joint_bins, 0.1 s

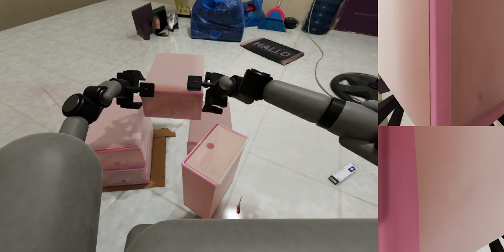R joints -42 31 -51 -105 -11 39 -37, 604 3 337, 51 41 -76, 85 -7 53, 90. L joints -1 33 10 -115 -38 -13 -59, 621 230 356, 70 -40 -59, -62 7 -78, 77. Torso joints 24. Base. Camera 65 60 751, 69 0 -72, 0 -100 -1

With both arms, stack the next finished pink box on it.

129 130 130 129 129 123 128 254 127 126 124 127 122 133 129 217 128 128 128 128
